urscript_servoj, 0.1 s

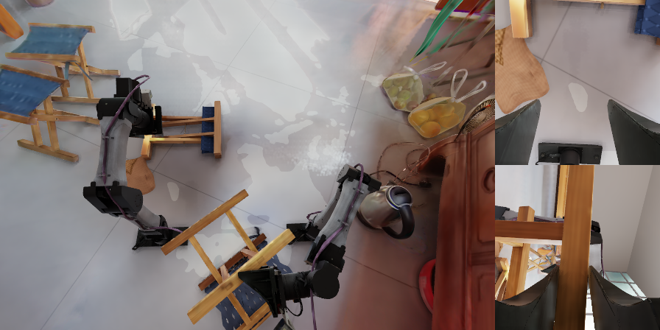R joints 147 62 48 12 52 -97, -167 -19 358, -9 100 -1, -14 -1 99, 29. L joints 0 92 108 -78 -1 -3, 331 312 273, 46 2 -89, 6 -100 1, 67. Camera -182 -21 990, 46 -3 -89, -3 -100 1
servoj([2.5734, 1.0756, 0.8453, 0.2153, 0.9113, -1.6997]) # right
rq_move(169) # right
servoj([0.0061, 1.6112, 1.8764, -1.3604, -0.0172, -0.0524]) # left
rq_move(58) # left

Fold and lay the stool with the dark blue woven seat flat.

servoj([2.5771, 1.0536, 0.8798, 0.2457, 0.8896, -1.7503]) # right
rq_move(184) # right
servoj([0.0870, 1.5469, 1.8959, -1.4079, 0.0316, 0.0511]) # left
rq_move(56) # left
